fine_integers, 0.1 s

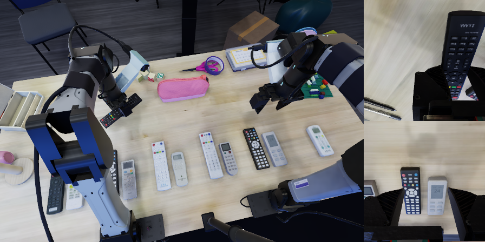R 301 -283 128, -1 0 -100, 1 -100 0, 74. L 423 246 76, -2 3 -100, -85 -53 0, 44. Camera 71 74 661, 40 -8 -91, -19 -98 0
30132,-28307,12805,-31372,-171,160,7423,42306,24625,7605,-27279,15167,499,4424

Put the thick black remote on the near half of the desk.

30136,-28304,12797,-31370,-168,181,7446,40092,17988,7938,-22263,21595,71,0
